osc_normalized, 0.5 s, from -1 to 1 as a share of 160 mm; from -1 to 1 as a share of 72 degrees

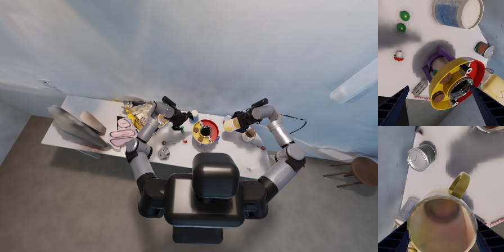R 479 -249 215, 17 30 -94, -92 -30 -27, 83. L 473 84 218, 9 -47 -88, 53 -73 44, 102. Camera -1 53 1270, 40 2 -92, 2 -100 -1

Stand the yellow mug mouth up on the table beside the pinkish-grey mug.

[-0.070, -0.042, -0.562, -0.372, 0.027, 0.083, 0.18, 0.005, 0.019, -0.144, 0.058, -0.041, -0.015, -1.00]
